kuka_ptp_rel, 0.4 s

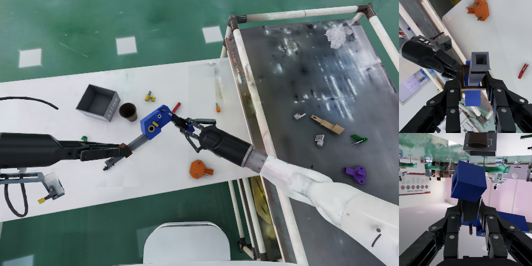R joints 45 -56 -66 54 4 -46 109, 376 29 201, 52 82 -25, -85 52 -7, 23. L joints -47 24 35 -66 48 76 143, 268 184 268, 14 -80 -59, 41 59 -70, 31. Camera 138 0 809, 32 -6 -95, -2 -100 5

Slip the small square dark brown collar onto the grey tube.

R: GRIP(0.0)
L: PTP_REL {A1 -4.34, A2 3.72, A3 1.95, A4 0.60, A5 3.33, A6 -0.99, A7 -2.98}
L: GRIP(0.0)
